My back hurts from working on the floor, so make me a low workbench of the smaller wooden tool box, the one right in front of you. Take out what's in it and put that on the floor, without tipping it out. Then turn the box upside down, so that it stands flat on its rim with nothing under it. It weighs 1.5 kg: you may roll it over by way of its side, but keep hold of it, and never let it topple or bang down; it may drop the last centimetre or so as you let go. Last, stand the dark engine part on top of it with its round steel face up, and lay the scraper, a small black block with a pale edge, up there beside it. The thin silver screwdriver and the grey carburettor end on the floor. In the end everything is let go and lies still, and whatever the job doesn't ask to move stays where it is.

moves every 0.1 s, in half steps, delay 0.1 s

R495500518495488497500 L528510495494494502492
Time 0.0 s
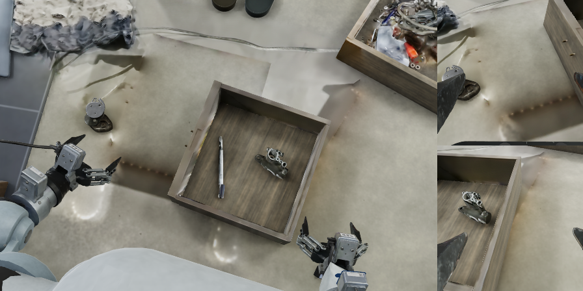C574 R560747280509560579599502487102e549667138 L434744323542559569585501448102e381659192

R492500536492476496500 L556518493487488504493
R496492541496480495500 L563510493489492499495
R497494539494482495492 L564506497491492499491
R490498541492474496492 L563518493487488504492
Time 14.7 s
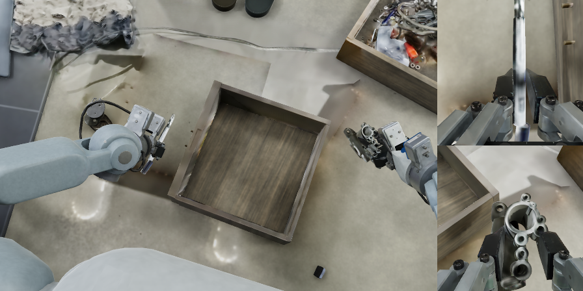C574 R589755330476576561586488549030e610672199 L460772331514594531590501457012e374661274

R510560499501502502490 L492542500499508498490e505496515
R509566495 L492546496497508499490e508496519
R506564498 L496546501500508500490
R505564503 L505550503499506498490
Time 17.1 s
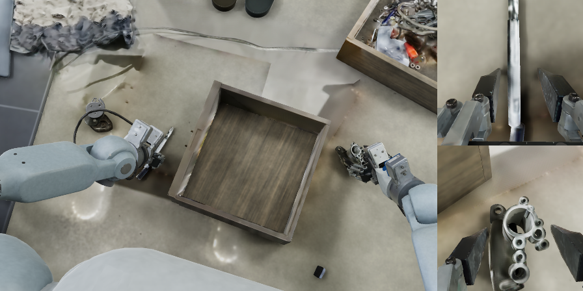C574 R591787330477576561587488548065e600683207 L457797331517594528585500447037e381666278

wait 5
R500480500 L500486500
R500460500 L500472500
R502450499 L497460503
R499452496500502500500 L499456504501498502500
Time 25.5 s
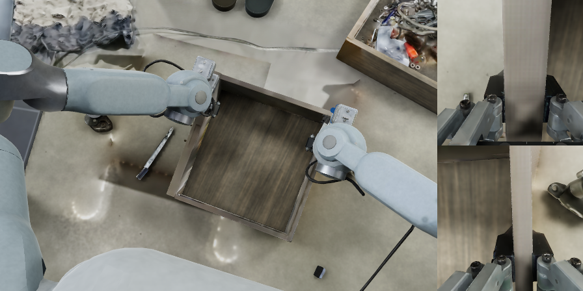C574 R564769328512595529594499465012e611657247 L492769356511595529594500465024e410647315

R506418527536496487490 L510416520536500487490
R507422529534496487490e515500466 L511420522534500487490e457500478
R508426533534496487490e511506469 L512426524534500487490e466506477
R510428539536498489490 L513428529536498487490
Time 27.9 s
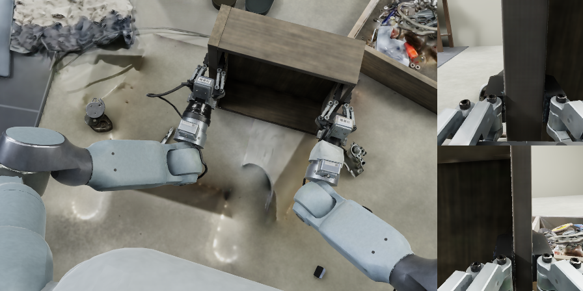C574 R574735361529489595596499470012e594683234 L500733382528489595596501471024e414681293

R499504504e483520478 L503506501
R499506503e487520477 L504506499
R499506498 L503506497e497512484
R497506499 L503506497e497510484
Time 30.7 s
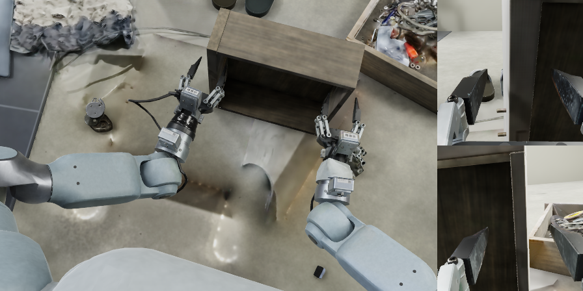C574 R570733348517501599599503483066e605677218 L496731370540502592592497460065e395676284

R488450481478476517510 L504452472472526498510
R490434501482476516513 L509440489476526497513e431428492
R490438507481476514508e543432470 L511442495476524497508e441434487
R493438511483476514511e535436472 L506444500476522497512
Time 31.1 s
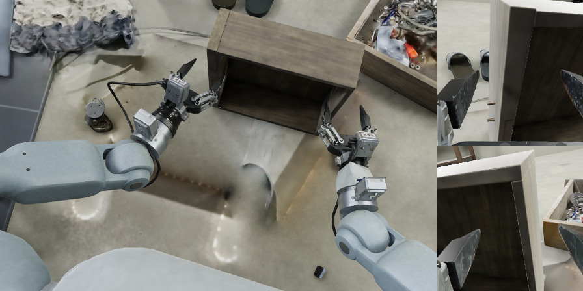C574 R568726343499520598599513498081e617663209 L495724365555520581583486447080e380661283

R499438509483478514508 L507442502477524499508
R498442513481476512511 L509444508477524499511
R498442520481476514507 L510446512477524499507
R503452529481478514508 L512458519477524499508
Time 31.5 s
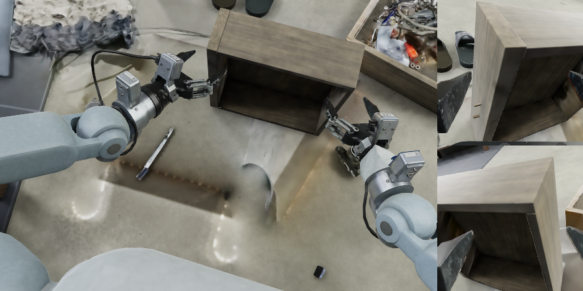C574 R566717343479534591596525513093e623651205 L497716364568535564573474437093e372648283

R504464534483478512505 L513466527479522500505
R507480544484480509505 L516482537479520500505
R512490551484482509500 L518492545481518500500
R508498552485484511500 L521502548483516499500
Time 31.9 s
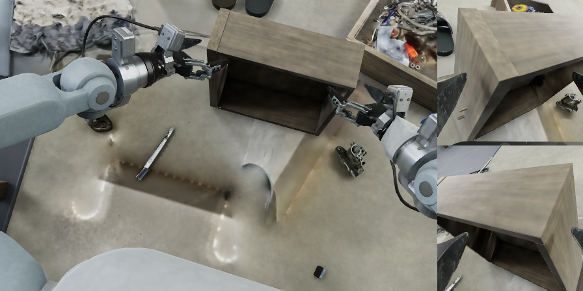C574 R564713348460544580590537524100e625647209 L500711368578544545561462431100e373644286

R514500550488488508500 L518508545485512500500
R511504543492492507500 L514508538487510500500e532524528
R511502534493494504500e489518533 L513506527492508500500e527520521
R500502521 L512502517
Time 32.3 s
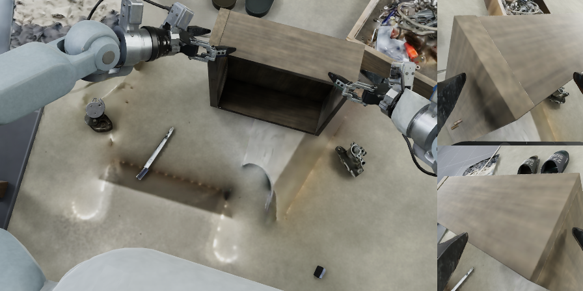C574 R565714356450548572585545529101e623649218 L504713375582548532554454430101e379647292

R494494514 L516500503
R487500506 L518498497
R487500504 L515498495
R486498502 L515498493
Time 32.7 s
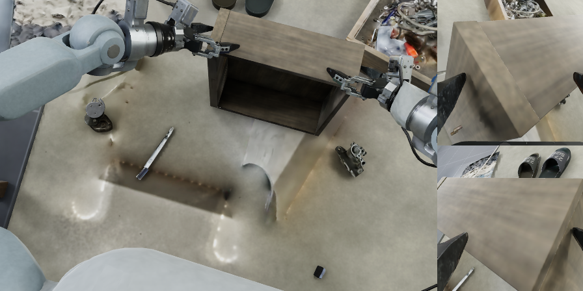C574 R564714358450549571584545529101e622651221 L506713376581549531554454430101e381648293

R484496503 L517498493
R480496502 L520496490
R479496500 L517496488
R481496500 L517496488
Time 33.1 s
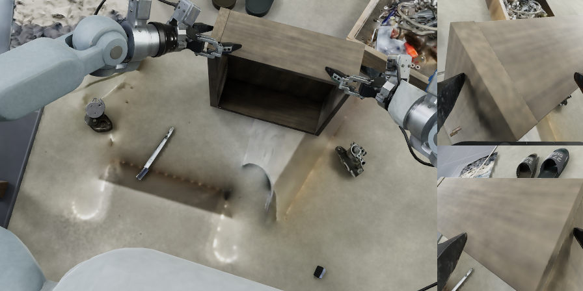C574 R564714359451550572585544528103e622652221 L507713376581550532556455430102e381649294

R481496500 L515496489
R481496500 L515496489
R481496500 L515496489
R481496500 L515496489
R481496500 L515496489
R481496500 L515496489
R481496500 L515496489
R481496500 L515496489
R481496500 L515496489
R481496500 L515496489
R481496500 L515496489
R481496500 L515496489
R482492489 L511494480497502497500
R480490477 L503492470
R477488467497496505500 L500488458496504499500
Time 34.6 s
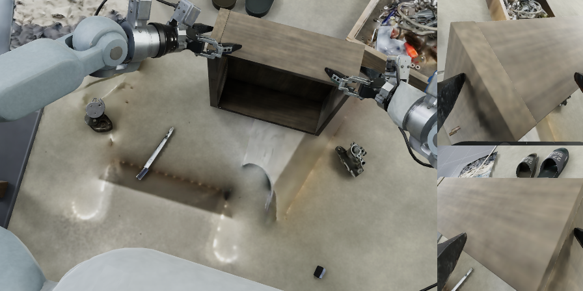C574 R563714358451550572585544528103e622651220 L507713375581550532556454431102e380648293

R474488464497498505500 L500488454496504499500
R472488458497498503500 L498488448496502499500
R470488451495496504500 L497488442494502500500
R468488443493496504500 L494490433494504500500
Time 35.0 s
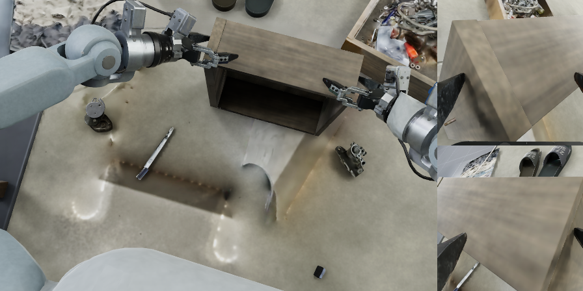C574 R561713350450551570585546527103e624648214 L505711368580551531556453432102e376645290

R466488437495498504500 L492490427494504500500
R465490434495498504500 L491492425492502500500
R465492434495496504500 L491494425492502500500
R465494434495496504500 L491498425494504500500e475486466
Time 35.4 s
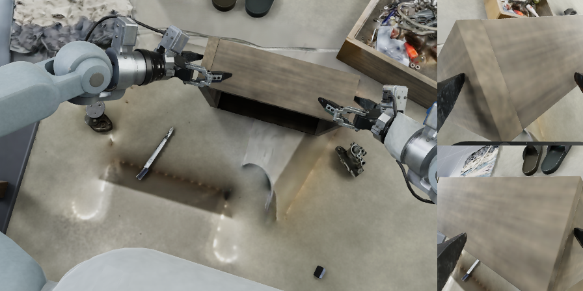C574 R558712338450554568584548524103e626643207 L501711356579554528557451434102e370641284

R465496435494498506500 L491500425493504498500e477486465
R465500435494498506500 L491502425491502499500
R465504435495498504500 L491504425492502500500
R465506435495498504500 L491508425494502500500
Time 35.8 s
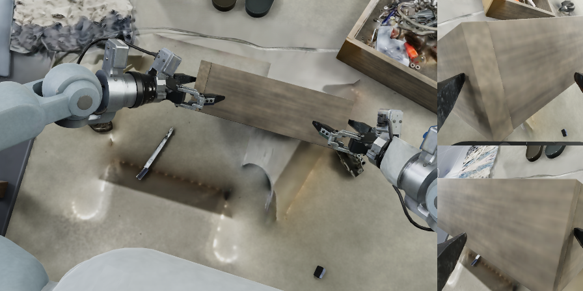C574 R554713325449556565583551522103e627638199 L497712343579556526557448437102e366637278

R465508435494496506500 L492512427494502500500
R465512435494496506500 L492516427492502500500
R466514437495498506500 L490516428491504499500
R466518437495498504500 L491520430491504499500
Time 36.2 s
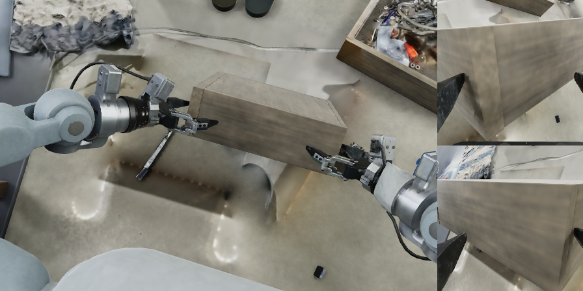C574 R550717313448558563583553520103e627633194 L494715330578558523558446439102e363632274

R466522439493498504500 L491524432492502500500
R467524441493498504500e496496480 L492526433494502500500
R468528443495496504500 L492530433494502500500
R470530444495498506500 L493532437492502500500
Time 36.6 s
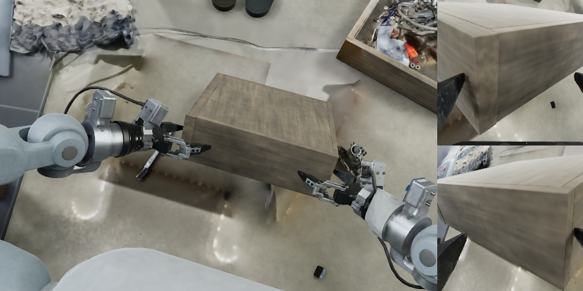C574 R546723301448561560582554517103e627630190 L490721318577560520559444441102e361629271

R471530448494498506500 L494534439492502500500
R471534448494498506500 L494536441491502499500
R472536452495498506500 L495538443491502499500
R473538454495498506500 L496542447494502500500
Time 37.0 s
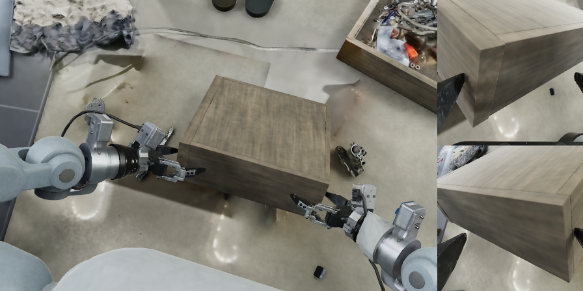C574 R543731290446562557581557514103e627630188 L487730308576562517560442444102e361629270

R474540458495498504500 L497544449494502500500
R475544460495498504500 L498544453491500499500
R475544462495498506500 L496546455493500498500
R477546465495498506500 L497548457493502498500e503534491
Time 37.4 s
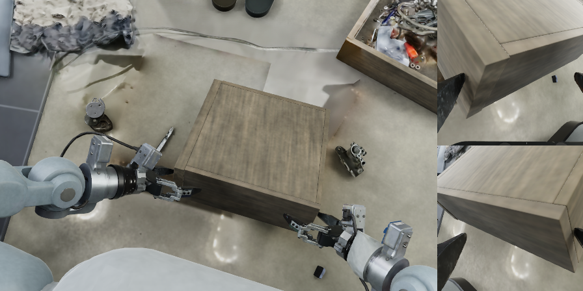C574 R541741281446564554580558512103e626633188 L484740299575564514561441447102e361632270

R477548467495498506500 L498550459494502500500e505538488
R478550471495500506500 L499550465494500500500
R480550475495500504500 L500552466493500498500
R478548477495498504500 L501550470493502498500
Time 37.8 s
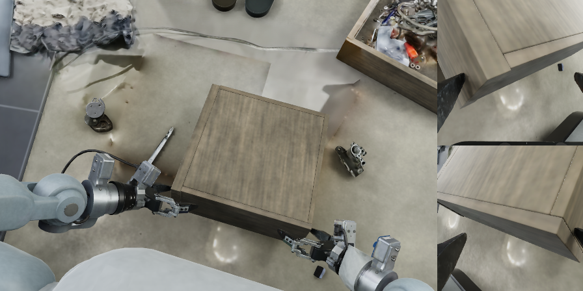C574 R539752274445566551579560509103e625639189 L482751292575566511561439450102e362638269

R481546481495498506500 L502548474494502500500
R483540486497498505500e486538494 L504542480
R484534490499500504500e486536494 L503536484495500497500
R485516498 L505518490
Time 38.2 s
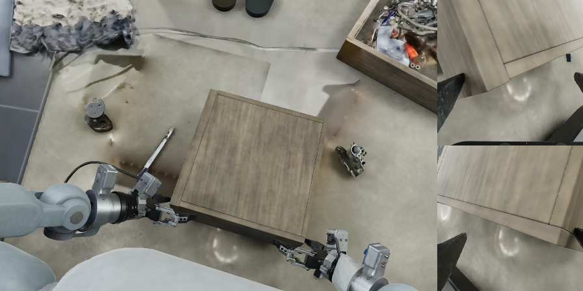C574 R537763269444567548579561507103e623645189 L481762287574567508562438452102e364645268

R485512500499500503500 L508514491
R488514502 L508516491499500498500
R486510502 L508514491
R500500500500500500500 L500500500
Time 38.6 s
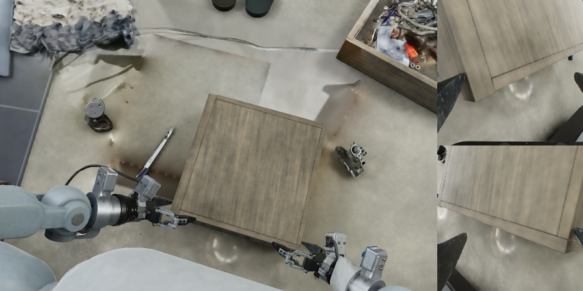C574 R537766268444568547579561506103e622647189 L481764286574567508562437453102e365647268

R500500500 L500500500500500500500
R492494507 L499506503
R495492506
R499494504
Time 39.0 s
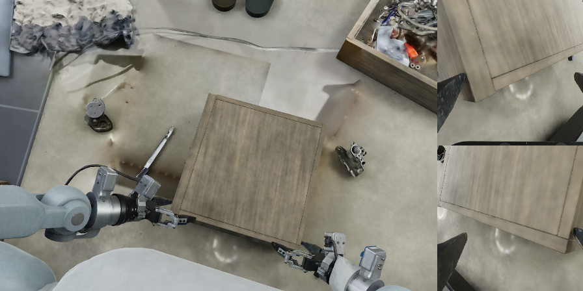C574 R537765268444568547579561505102e622648189 L481764286574566508562437453102e365647268

R492504507501500504500 L503512495
R485510507502498506500 L506518492498502501500
R485508507 L505514490
R487504504 L505512488
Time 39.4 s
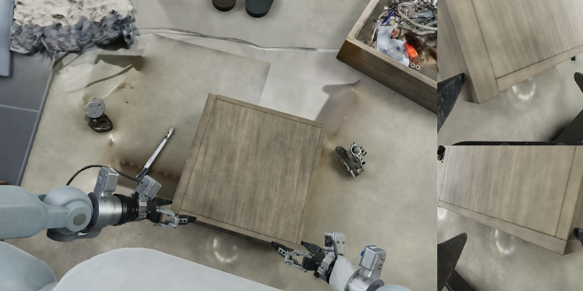C574 R537767268443567547578562505103e622648189 L481766287574567508562437453102e365648268

R500500500500500500500 L500500500500500500500
R500500500 L500500500
R495490506
R495490504
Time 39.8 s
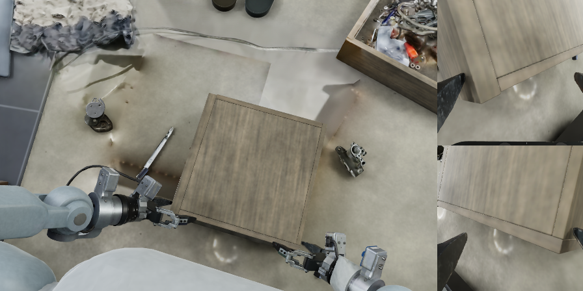C574 R537767268443568547578562505102e622648189 L481766287574567508562437453102e365648268

R499494504
R499496504
R499496504
R516496499 L485500505
R532496496 L468500510
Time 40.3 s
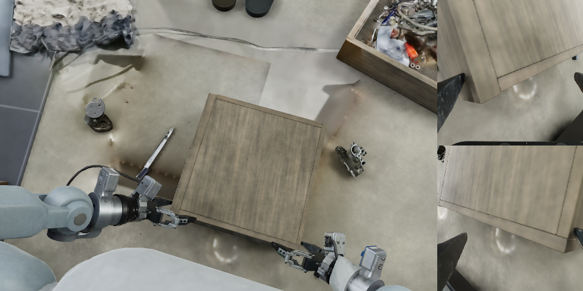C574 R537766268443567547578562505102e622647189 L481766287574567507562437453102e365648268

R534488496503494495500 L453502525500496506500
R523476499503488491500 L450506534501492510500
R509476503504488492500 L453502544502490512500
R506484505505492494500 L452500548502490514500
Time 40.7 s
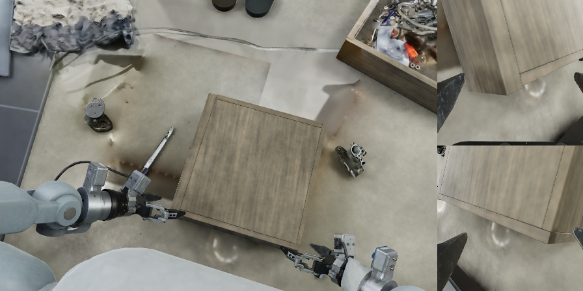C574 R542763266443569544580560510102e624643188 L473767291571570510566439456102e364644268

R510492497504490492494 L453498552502490514500
R515496493503486491494 L453498552502488514500
R520498490503484489493 L453500552503488516494
R523498487504482486500 L453500550503488516494
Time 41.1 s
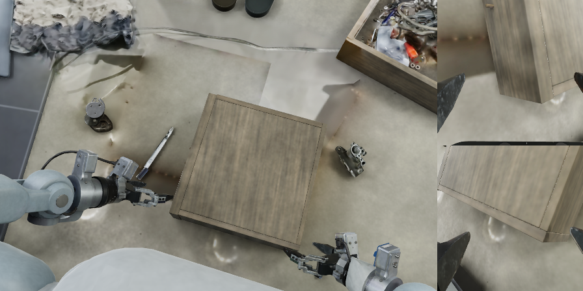C574 R544762265443571541582555519097e625640188 L464767301563576516575447461101e362639268

R528500483505480484494 L455498552502488514494
R529504480505478484495 L453498552500488515500
R535508477505474482492 L452498553502488514500
R540510473506472479495 L452496553502490514500
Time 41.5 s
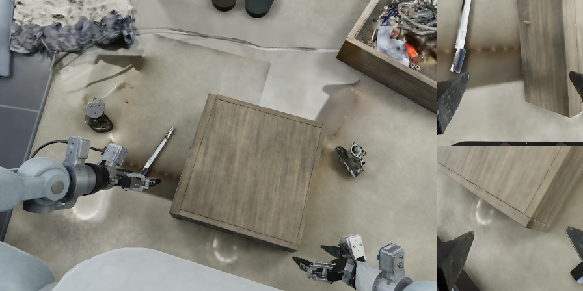C574 R550762261445576535583544534090e626636188 L455768310553582521583455468095e362636269

R542510474507474481493 L451500551501490516500
R538510474505474482495 L450498555503488516500
R538510475505476482493 L452498553502488514500
R535508479505478484495 L450498553503488516500e498500492
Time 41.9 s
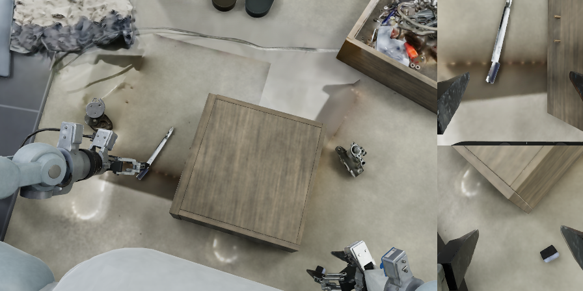C574 R558764255450582528580531552082e626632187 L446768319542587525590464474095e361634269

R535510477505476482493 L450498555503488516494e498504492
R536512474507474481495 L453500550502488514494
R533512477507474481493 L452502548500488515494
R531514478505476482495 L453500550500488515500
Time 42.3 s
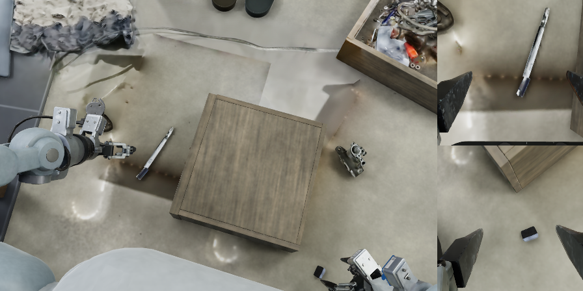C574 R565767250457587523572518567074e626629187 L436768329530591528595474482090e361635268

R524512482503478484494 L454496554502488514500
R524514482504480486500 L453498552502488514500
R519514488505482488495 L453498552502488514500
R517516488505482488500 L453498552502488514500
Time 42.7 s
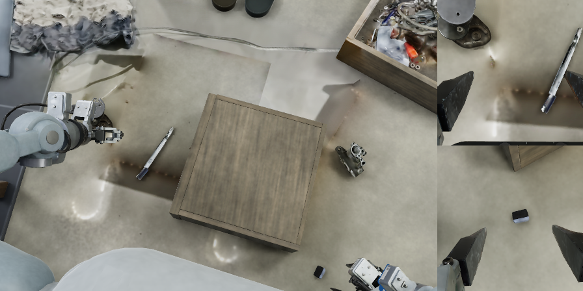C574 R570770247463591520562508578067e626628187 L427769339518593531598484490088e362637270

R512516492503486489495 L457498549502488514500
R505514496501490491500 L463498543502490512500
R502510499503492495500 L471498534502492508500
R501506502 L482498522502496506500
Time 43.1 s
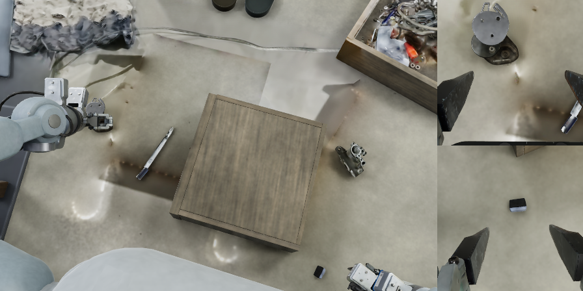C574 R573772245468593519554502584062e626629187 L419769347508594533600493497088e363639271

R501506502501496497500 L484498515501496504494
R501506502 L484498517501496504494
R501506502501498497500 L481498519500496506500
R503506501501498496500 L486498517499496504500
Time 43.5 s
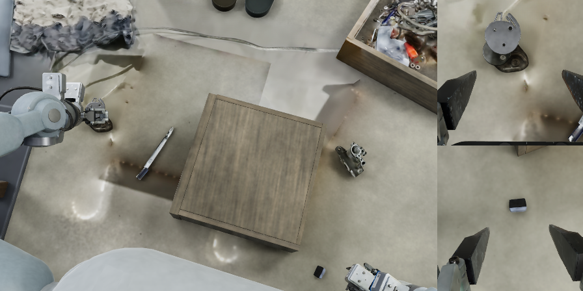C574 R573773245469593519552501585062e626630187 L416769350504594533600496499083e364641272

R500506500 L488498516501496504500
R498504501502496499500 L486498515
R498506501 L487498512501496504500
R500506500499498498500 L487498512
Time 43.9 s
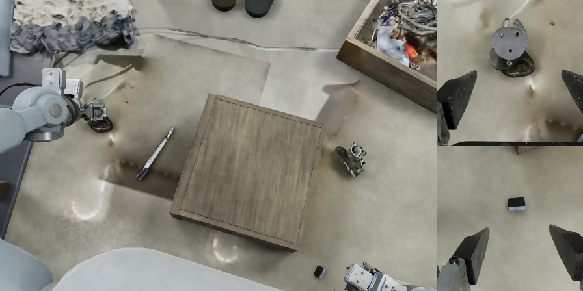C574 R573774245470593519551499586062e626631187 L414769352501594533600499501082e365642272

L494498508
L495498506
L497498503
L497498503
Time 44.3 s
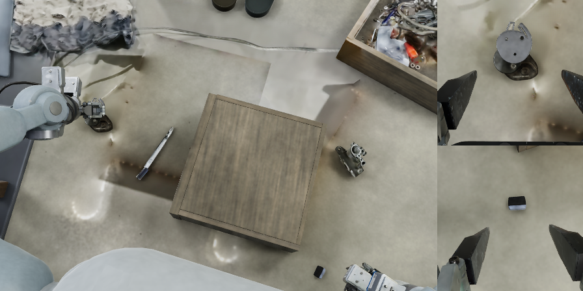C574 R573775245470594518550499586062e626633188 L413769354500594533600499502082e365643273

L497498503
L497498503
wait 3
R491528505 L497526511
R482556510500498500500 L496554522
R481564508 L496564522
R489558504 L493556517
R490548503 L493544517
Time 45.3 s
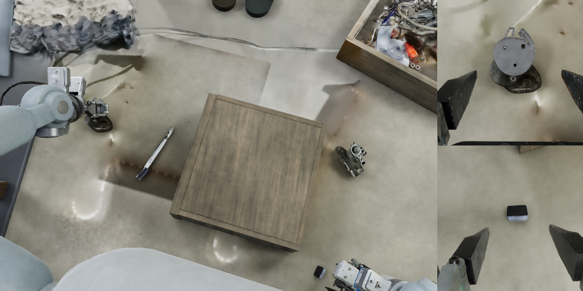C574 R569784248470594518549499587062e625641191 L413778358500594534600499502082e369649275

R490538503 L496536514
R494530502 L497530511
R496524501 L498526507
R498520501 L499520504
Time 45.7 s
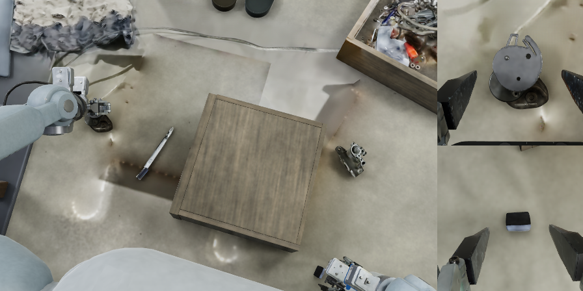C574 R567791249470594518549499587062e623648193 L412784361500594534600499503082e372655276

R497516499499498498500 L499516503
R499516498 L501516502
R501516497 L501516497
R504516499 L501516497
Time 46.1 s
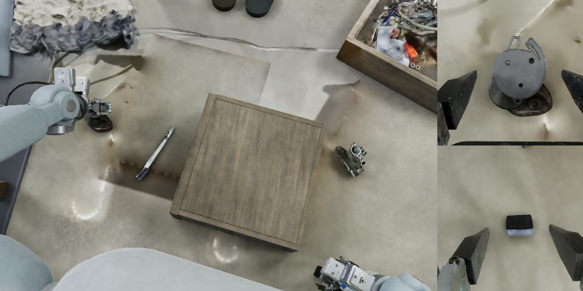C574 R566794249470594518548499587062e622651194 L412787362500594534600499503082e374657277

R501514497 L501516497
R501508497 L501512497
R501504497 L501506497
hold
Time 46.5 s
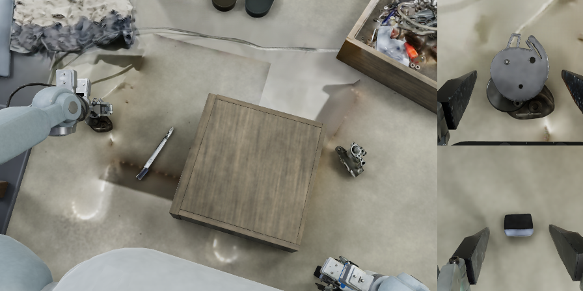C574 R566796249471594518549499587062e621652195 L412789362500594534600499503082e375658277

hold
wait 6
R500500500500500500460 L499500498501502502460
R500500500500500500460 L499500498501502502460
R500500500500500500460 L501500497500500500460
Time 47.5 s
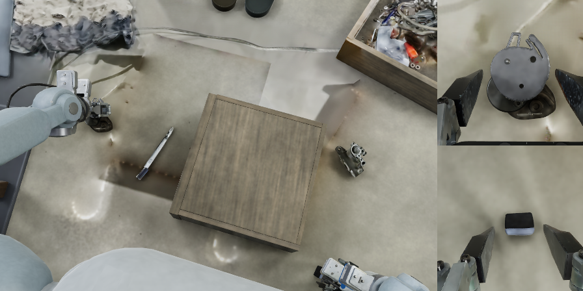C574 R566796249471594518549499587041e621652194 L412790362499594534600500502063e375658277

R500500500500500500468 L500500500500500500460
R500500500500500500471 L500500500500500500460
R500500500500500500471 L500500500500500500460
R500500500500500500471
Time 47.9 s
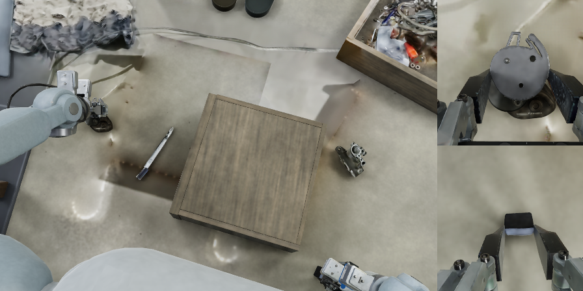C574 R566796249471594518549499587030e622652194 L412790362499594534600500502054e374658277

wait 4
R500478500 L500470500
R500456500 L500438500500504500490
R501436502500496500490 L500412508502510499490
R498424507503494501490 L505404509502512499490
R499420511503492501490 L522416504502514499490
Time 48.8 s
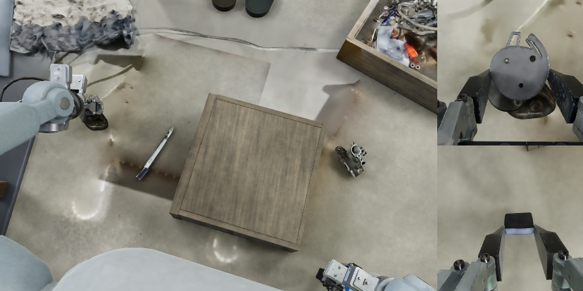C574 R566788248470594516547499588030e624646192 L412778360500595532600500498054e370651276

R500422508500492500490 L537430497502514499490
R497434516502492499490 L554450485501516497490
R494448521502492499490 L564460482502516499490
R495460518 L555472483502512499490
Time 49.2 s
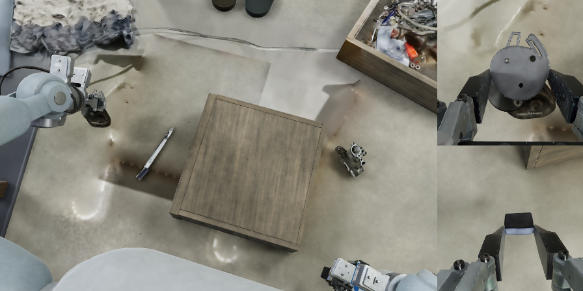C574 R566774249469594514542500591030e626636190 L419767358504595532599500487054e367644275

R495466525502496499490 L559480482502512499490
R491470526502494499490 L561484479502514499490
R491470532502492499490 L570486476501514497490
R487474540502492499490 L571488474500514500490
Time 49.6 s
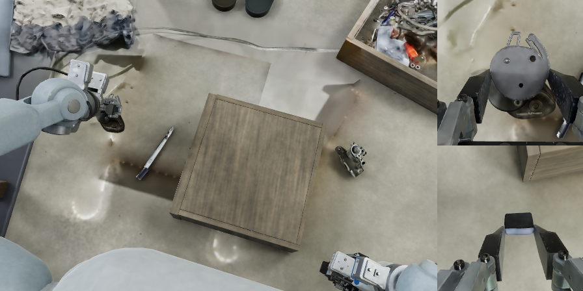C574 R564768252468594513538500593030e626635191 L431763353507594532598500478054e367644275

R483476547502492499490 L571488474500514500490
R483480545502492499490 L568488477501514497490
R483484552502492499490 L564488478502514499490
R477488555502492499490 L566488475502514499490
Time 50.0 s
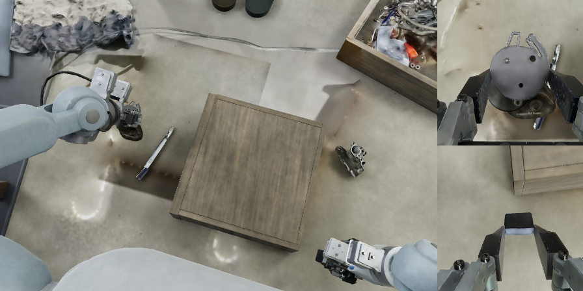C574 R560764259468594511532500595030e626638194 L444762347510594531595500469054e369648277

R480490557502494499490e492538521 L568486477501512497490
R481492554502494499490e491538524 L564488478500512500490
R481494554502492499490 L568488477500514500490e520512525
R483494552502492499490 L566488477501514497490e518506526
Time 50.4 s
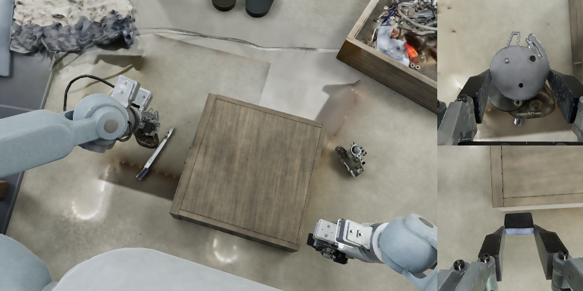C574 R555763269467594509526500597030e625646199 L457760341512595530592500461054e372652279

R484492555502494499490 L564486476502512499490
R482492556502494499490 L566488475502512499490
R483492553502494499490 L569488474501514497490
R484494551500494500490 L564488478502514499490
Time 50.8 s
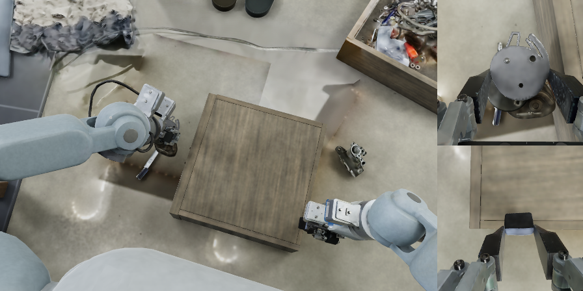C574 R551762279466594508521499598030e623652207 L470759336516594529588500453054e377655283

R483494553500492500490 L566488477500514500490e532508534
R483494552502492499490 L566486477499512498490e531502539
R479494555502492499490 L563486480502512499490
R476496558500490500490 L566488477502514499490
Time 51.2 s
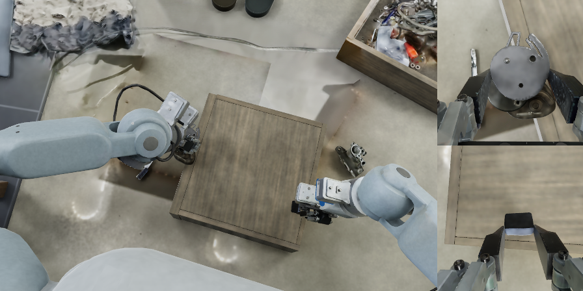C574 R546761289466594506515499599030e620657216 L482757330518595527583500445054e383658289

R477494560502492499490 L565488473501514497490
R485498553501494497490 L564490476502512499490e539502538
R486504544499492498490 L566492475500514500490e548498546
R486504542500492500490 L570492476502516499490
